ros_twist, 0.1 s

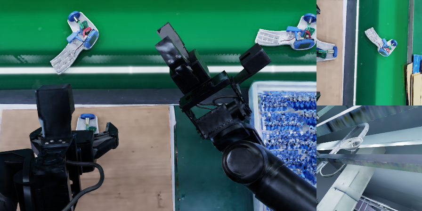R 500 -16 239, 62 59 52, 66 -4 -75, 106. L 358 128 121, 64 0 -77, 3 -100 2, 107. Camera 145 -5 841, 33 -2 -94, -1 -100 1

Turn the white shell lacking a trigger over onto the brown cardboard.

right_twist: {linear: {x: 0.000, y: 0.000, z: 0.000}, angular: {x: 0.00, y: 0.00, z: 0.00}}
right_gripper: {position: 0.106}
left_twist: {linear: {x: -0.008, y: -0.001, z: 0.012}, angular: {x: 0.00, y: 0.00, z: 0.00}}
left_gripper: {position: 0.106}
